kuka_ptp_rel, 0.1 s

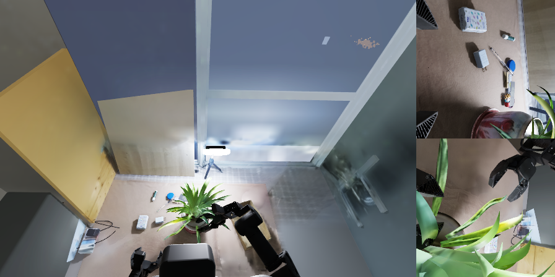R joints -19 -35 28 -109 -5 22 79, 370 -19 176, -18 80 -58, 97 23 1, 39. L joints 60 17 3 -144 10 24 3, 266 231 94, 81 -10 -57, -14 -99 -3, 108. Camera -44 -51 1292, 70 0 -72, 2 -100 3

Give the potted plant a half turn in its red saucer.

R: PTP_REL {A1 0.21, A2 0.20, A3 0.23, A4 0.95, A5 0.29, A6 -1.14, A7 -0.20}
R: GRIP(33.2)
